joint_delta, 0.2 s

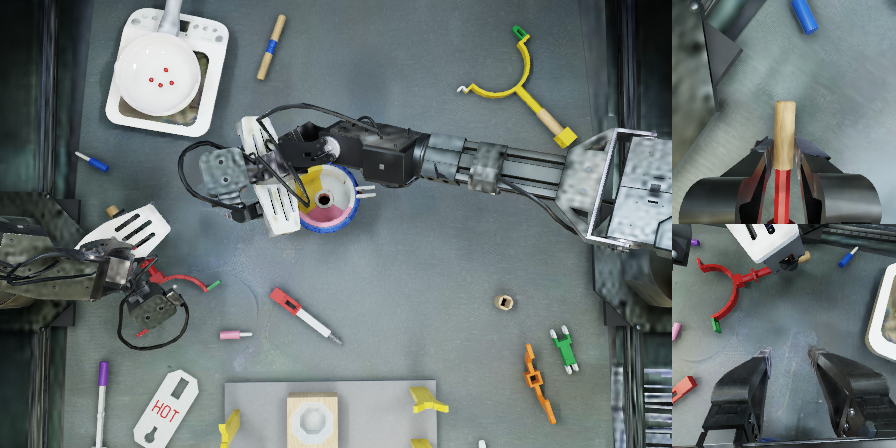R joints -17 34 -8 54 30 -70, 84 153 74, -22 72 -66, 96 27 -2, 35. L joints -4 -13 57 16 58 39, 47 309 33, 25 18 -95, 59 -81 0, 13. Camera 0 7 849, 7 0 -100, 0 -100 0

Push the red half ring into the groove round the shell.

R557358708369242694502 L500459454461496501487
